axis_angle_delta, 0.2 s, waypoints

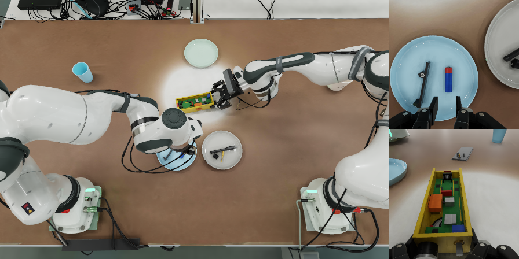R 455 -48 20, -16 83 -54, 98 20 0, 71. L 173 84 96, 0 0 -100, -35 -94 0, 30. Camera -91 17 1055, 35 1 -94, 0 -100 -1

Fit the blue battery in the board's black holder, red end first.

right position: 0.0 0.0 -1.0; rotation: 0.09 0.83 -0.55 0.2; gripper: 3.0
left position: 0.9 -0.4 -0.5; rotation: 0.00 -0.01 -1.00 0.5; gripper: 3.6
